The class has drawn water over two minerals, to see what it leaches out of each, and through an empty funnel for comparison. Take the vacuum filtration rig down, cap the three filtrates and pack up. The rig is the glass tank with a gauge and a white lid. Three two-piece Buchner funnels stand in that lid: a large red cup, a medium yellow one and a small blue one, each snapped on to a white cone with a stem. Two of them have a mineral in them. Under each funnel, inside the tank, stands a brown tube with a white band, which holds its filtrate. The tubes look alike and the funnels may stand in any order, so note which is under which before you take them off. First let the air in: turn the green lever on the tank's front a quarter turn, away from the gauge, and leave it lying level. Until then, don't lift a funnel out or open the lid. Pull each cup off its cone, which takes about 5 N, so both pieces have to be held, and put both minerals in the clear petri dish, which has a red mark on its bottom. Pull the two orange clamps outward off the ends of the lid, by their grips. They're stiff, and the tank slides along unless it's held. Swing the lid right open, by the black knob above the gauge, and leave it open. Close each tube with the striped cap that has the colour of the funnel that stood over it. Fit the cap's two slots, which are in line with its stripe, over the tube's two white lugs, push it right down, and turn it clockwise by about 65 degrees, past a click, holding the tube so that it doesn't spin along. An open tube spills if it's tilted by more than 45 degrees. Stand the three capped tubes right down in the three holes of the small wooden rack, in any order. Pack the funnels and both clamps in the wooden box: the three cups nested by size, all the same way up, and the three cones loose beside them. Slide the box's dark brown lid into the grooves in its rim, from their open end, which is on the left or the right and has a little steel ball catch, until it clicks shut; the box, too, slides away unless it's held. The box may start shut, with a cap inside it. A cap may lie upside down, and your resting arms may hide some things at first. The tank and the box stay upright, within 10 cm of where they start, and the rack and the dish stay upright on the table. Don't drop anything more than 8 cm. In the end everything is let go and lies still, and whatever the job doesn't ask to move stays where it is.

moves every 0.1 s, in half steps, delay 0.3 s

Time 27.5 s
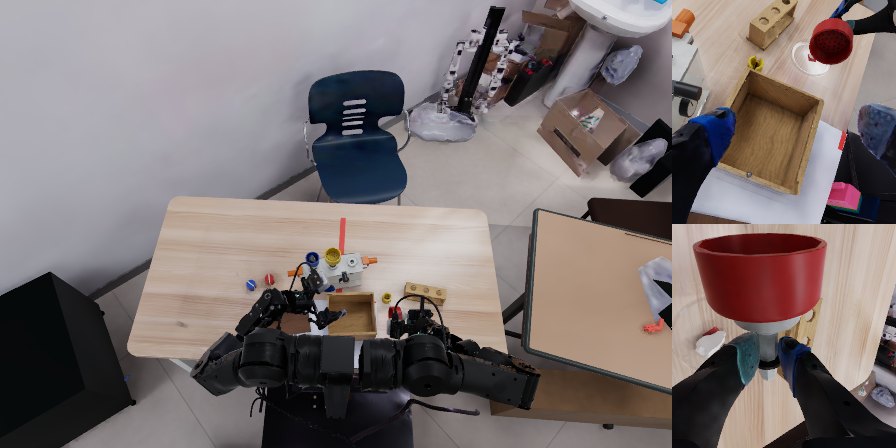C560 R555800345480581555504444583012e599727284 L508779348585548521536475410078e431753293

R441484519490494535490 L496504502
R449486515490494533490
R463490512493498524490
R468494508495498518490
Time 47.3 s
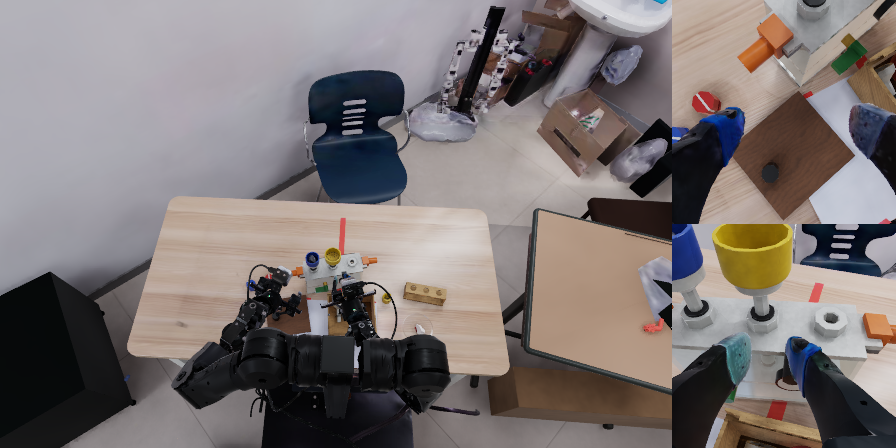C560 R506792375473524593596502528023e555766286 L469794362535571561587499451067e425745285

R493500514
R496502508
hold
hold
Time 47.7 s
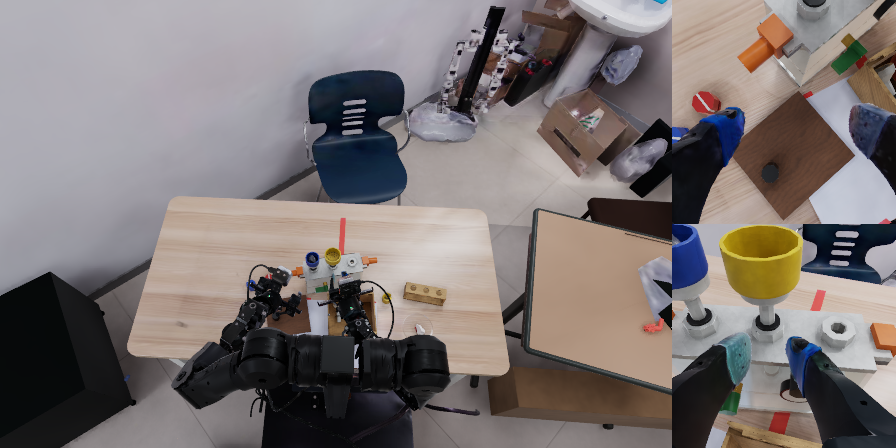C560 R504792377473521594596501528023e553767287 L469794362535571561587499451067e425745285

hold
R495502512502500500500
R491506525
R490506531
R491506527
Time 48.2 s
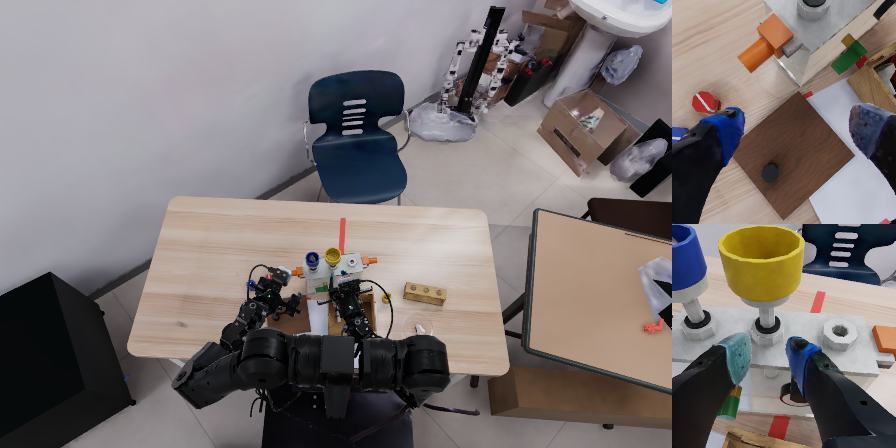C560 R503792378473521594596501528023e552767289 L469794362535571561587499451067e425745285

R493506520
R497506516e501498526
R497504516e505498526
R497502510
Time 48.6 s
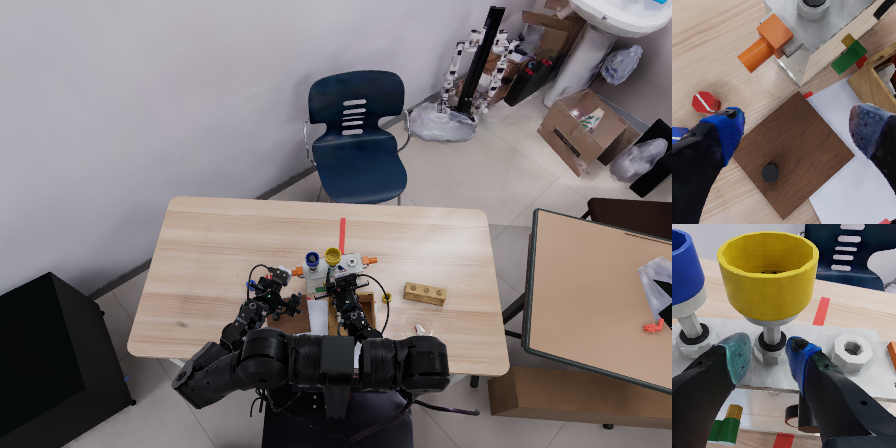C560 R501793383472520594596500528023e549767293 L469794362535571561587499451067e425745285

R500504508
R501506510
R497502512
R498500508
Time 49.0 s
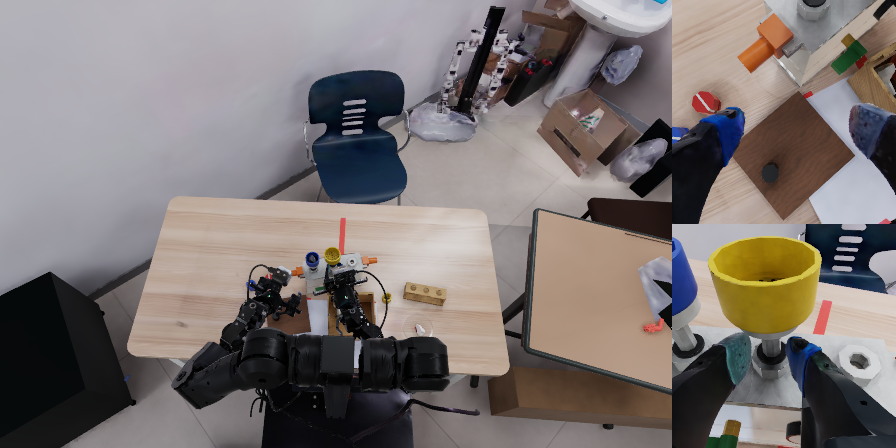C560 R500794386472520594596501528023e549767297 L469794362535571561587499451067e425745285

R498500504
Re509498512
Re509498510
R500500500502500498477
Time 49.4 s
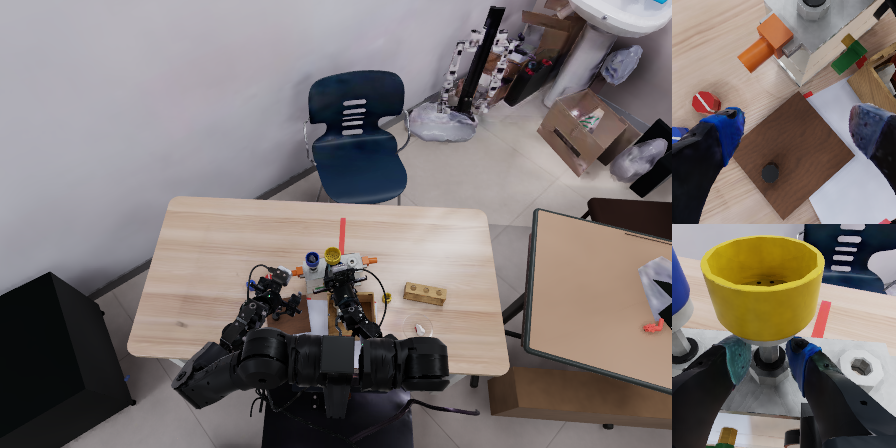C560 R500795388473520594596500528023e548767299 L469794362535571561587499451067e425745285

R504500500502500498477
R498500498500498500487
R498500500500500500488
R498500500500500500488
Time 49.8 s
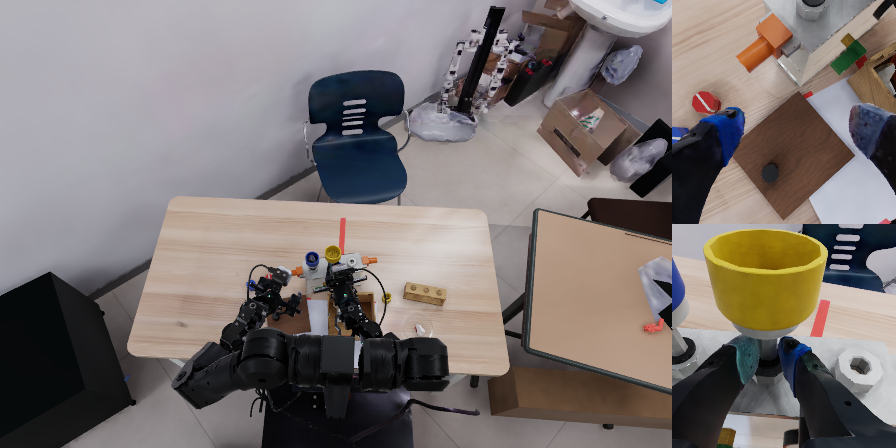C560 R500795388473521594596500527013e549766300 L469794362535571561587499451067e425745285

R500500500
hold
hold
hold
R500498500504500502490
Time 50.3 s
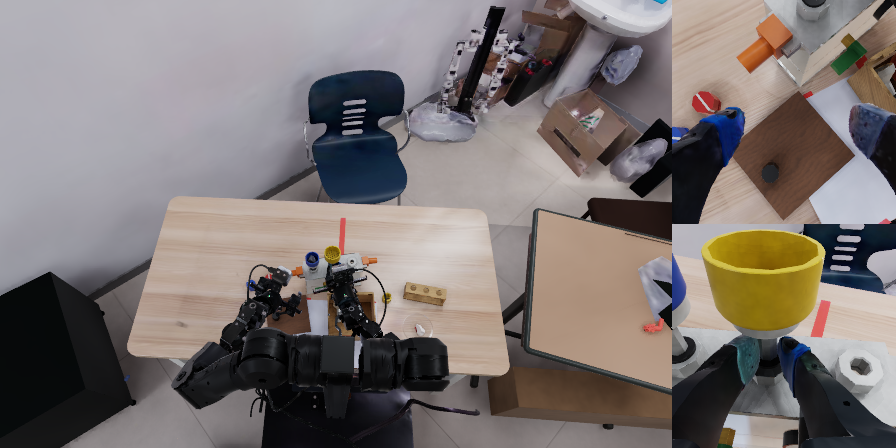C560 R500795388473520594596500528012e549766300 L469794362535571561587499451067e425745285

R500498500508500502490
R500496498510500503490
R500494498512500505490
R500482496508500504490
R500470496
R500456498
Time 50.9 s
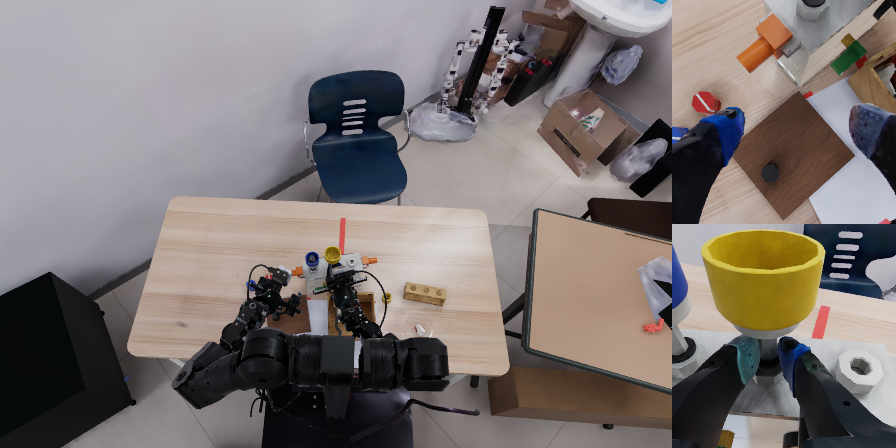C560 R500795388473515595596500528012e549766300 L469794362535571561587499451067e425745285

R500454498
R500474496
R502494496
R504506496
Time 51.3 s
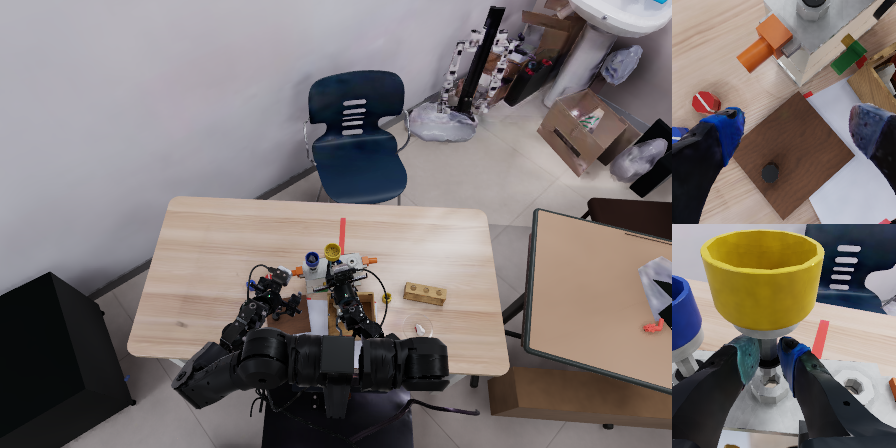C560 R500788388472512595596501528012e550766299 L469794362535571561587499451067e425745285

R504506496
R504506496
R504506496
R504504498
hold
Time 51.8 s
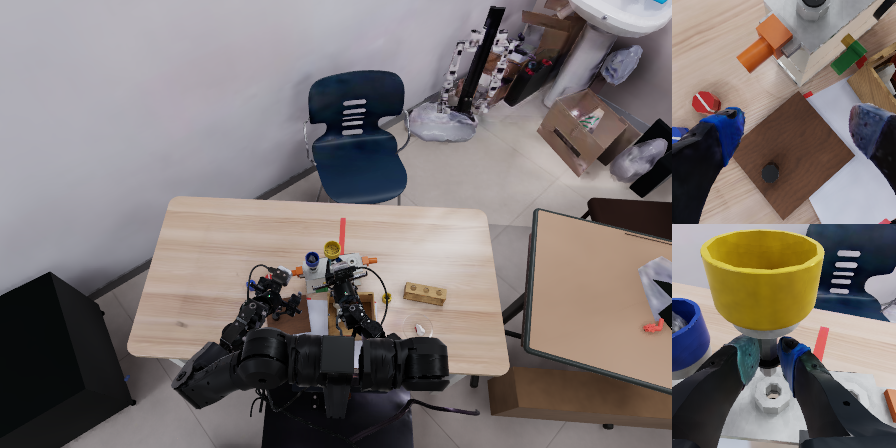C560 R500785388472511595596501528012e551766299 L469794362535571561587499451067e425745285

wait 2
R501498488498500500490
R505496476494500498490
R510496457490494493490
R513494447487490491490
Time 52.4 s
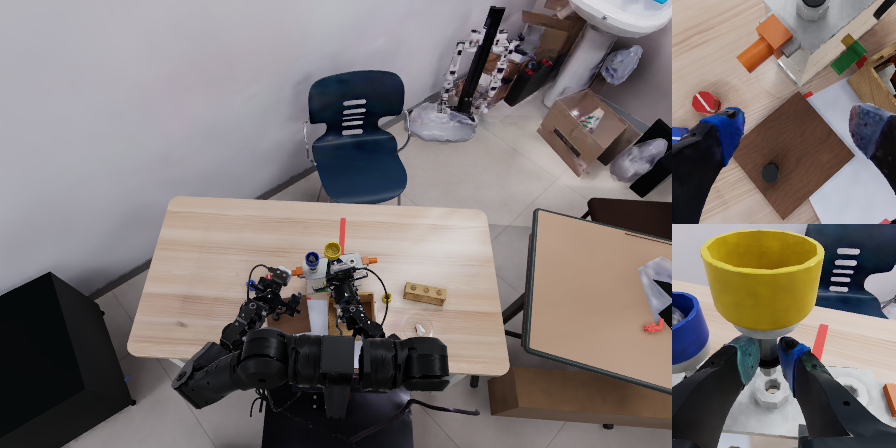C560 R500786387472512595596501528012e552766298 L469794362535571561587499451067e425745285

R521498449489482485490 L510496497500504498500
R522500457491474482490 L520492493500508494500
R526504464493470478490e561478485 L537484486499518490500
R526504466495470478490e555476487 L553476481501526486500
